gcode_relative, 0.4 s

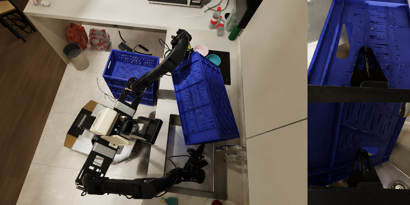R 474 78 191, 24 96 -17, 88 -29 -39, 0. L 253 545 221, 71 -8 -70, 67 37 64, 0. Camera 272 -140 1181, -14 33 -93, 93 38 0

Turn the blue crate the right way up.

T1 G91 G1 X19.5 Y13.4 Z27.4 A2.4 B-4.0 C-5.3 S0.0
T2 G91 G1 X48.5 Y25.1 Z10.6 A0.2 B-1.3 C-4.9 S0.0
